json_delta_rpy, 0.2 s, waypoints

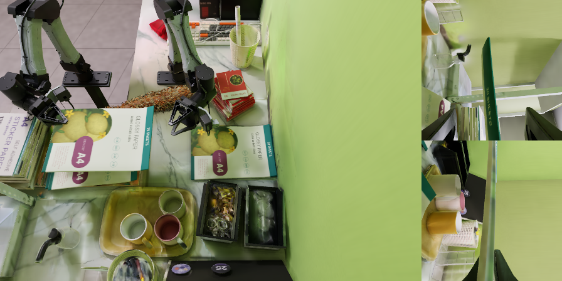R 358 -124 229, 46 89 -1, 1 0 100, 6. L 387 233 237, 80 -60 3, -6 -3 100, 54. Camera 828 345 1014, -45 0 -89, 0 100 0

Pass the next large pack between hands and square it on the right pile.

{"right": {"position": {"x": 0.6, "y": 0.0, "z": -2.7}, "rotation": {"roll": 0.0, "pitch": 0.5, "yaw": -0.5}, "grip": 0.00}, "left": {"position": {"x": -16.3, "y": -27.8, "z": -18.3}, "rotation": {"roll": -2.5, "pitch": 4.4, "yaw": -8.7}, "grip": 0.57}}
